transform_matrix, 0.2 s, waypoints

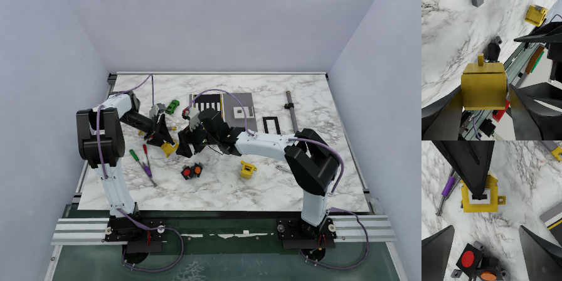R 288 136 97, 27 81 -52, 80 -49 -35, 76. L 310 204 82, -13 -79 -60, 1 -61 79, 50. Camera -108 40 840, 49 -1 -87, -1 -100 0
right matrix: 0.535 0.801 0.267 0.288 0.321 -0.485 0.813 0.136 0.781 -0.350 -0.517 0.097; gripper: 0.076
left matrix: 0.992 0.014 -0.125 0.310 -0.091 -0.607 -0.790 0.204 -0.087 0.795 -0.601 0.082; gripper: 0.050

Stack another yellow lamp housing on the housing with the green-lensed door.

right matrix: 0.557 0.797 0.233 0.290 0.309 -0.459 0.833 0.148 0.771 -0.392 -0.502 0.101
left matrix: 0.987 0.074 -0.143 0.305 -0.072 -0.589 -0.805 0.203 -0.144 0.805 -0.576 0.073; gripper: 0.008
